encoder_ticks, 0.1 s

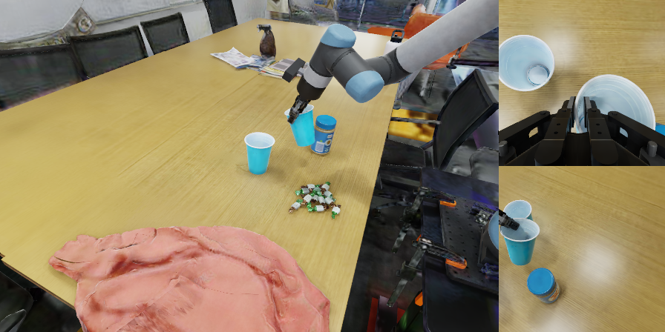R joints -201 -67 113 -159 -88 -28, 634 -89 187, 37 -11 -92, 10 -98 16, 11. Camera 258 705 628, 45 -67 -59, -81 -58 4
-236,1284,3335,243,1042,1734,11

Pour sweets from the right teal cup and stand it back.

-269,1449,3205,82,1051,1801,0
